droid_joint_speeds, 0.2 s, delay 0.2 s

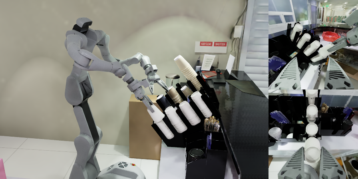R joints 15 -56 -113 -127 114 -8 -58, 429 -95 266, 62 13 -78, 22 -97 2, 67. L joints 75 30 -1 -126 -12 51 -43, 422 100 321, 60 -63 -50, -73 -69 -1, 119. Base. Camera 931 -1700 1018, -35 87 -34, 93 37 0

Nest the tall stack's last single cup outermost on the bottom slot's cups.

[0.02, 0.19, -0.12, 0.26, -0.02, 0.12, 0.14, 0.44, 0.00, 0.00, 0.00, 0.00, 0.00, 0.00, 0.00, 0.00, 0.000, 0.000, 0.00]
